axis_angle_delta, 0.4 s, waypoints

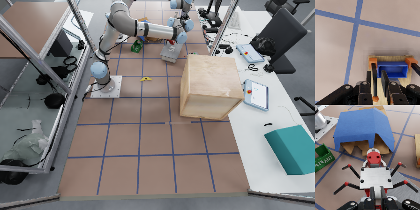R 585 70 202, -36 62 -70, 89 45 -6, 11. L 740 318 96, -2 3 -100, -98 -21 1, 20. Camera 421 -1124 993, 3 49 -87, 100 -3 2

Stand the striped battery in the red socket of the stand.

right position: 0.0 0.0 0.0; gripper: 0.0
left position: 0.1 -0.2 3.5; rotation: 0.10 -0.99 -0.03 0.3; gripper: 1.9
